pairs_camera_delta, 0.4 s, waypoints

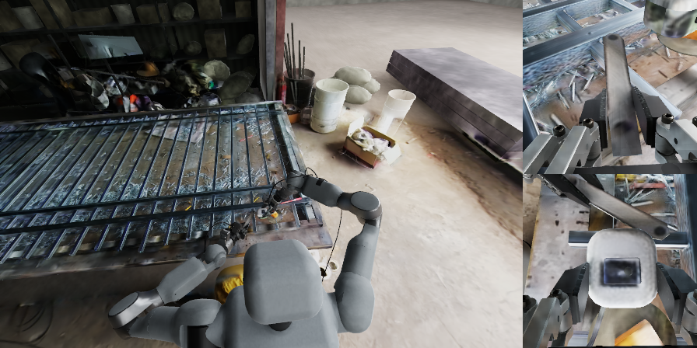R 6 224 1194, -54 64 55, -13 -70 70, 51. L -87 289 1193, 40 -24 88, 90 28 -33, 21. Camera 1153, -3 -70 -71

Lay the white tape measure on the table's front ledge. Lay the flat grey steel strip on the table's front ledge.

R: position x=+109 y=+61 z=-58 rotation rx=-0.2 ry=-9.6 rz=-9.5 grip=-13 | L: position x=+21 y=+39 z=-41 rotation rx=+1.0 ry=+18.7 rz=+19.6 grip=-12
